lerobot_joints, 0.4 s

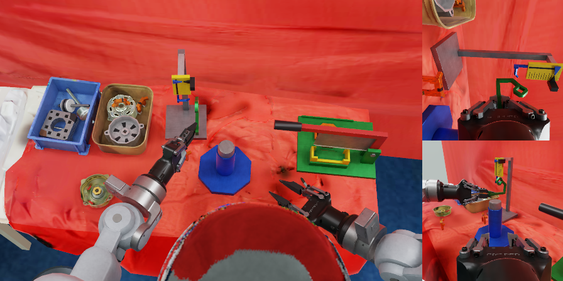R joints 26 29 -123 119 57 31 15, 374 -81 127, 54 77 -33, 82 -57 0, 35. L joints 90 -72 -24 -110 -107 9 -2, 504 127 135, 92 -38 -10, 12 2 99, 9. Camera -33 21 1107, 46 5 -89, 12 -99 0
{"right_j1.pos": 26.0, "right_j2.pos": 28.5, "right_j3.pos": -122.5, "right_j4.pos": 118.9, "right_j5.pos": 57.2, "right_j6.pos": 30.8, "right_j7.pos": 14.7, "right_grip.pos": 34, "left_j1.pos": 89.5, "left_j2.pos": -72.1, "left_j3.pos": -24.0, "left_j4.pos": -109.8, "left_j5.pos": -106.7, "left_j6.pos": 8.6, "left_j7.pos": -1.7, "left_grip.pos": 9}

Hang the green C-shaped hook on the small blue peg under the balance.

{"right_j1.pos": 26.0, "right_j2.pos": 28.5, "right_j3.pos": -122.5, "right_j4.pos": 118.9, "right_j5.pos": 57.2, "right_j6.pos": 30.8, "right_j7.pos": 14.7, "right_grip.pos": 33, "left_j1.pos": 86.5, "left_j2.pos": -70.4, "left_j3.pos": -22.4, "left_j4.pos": -107.2, "left_j5.pos": -108.5, "left_j6.pos": 7.4, "left_j7.pos": -1.3, "left_grip.pos": 0}
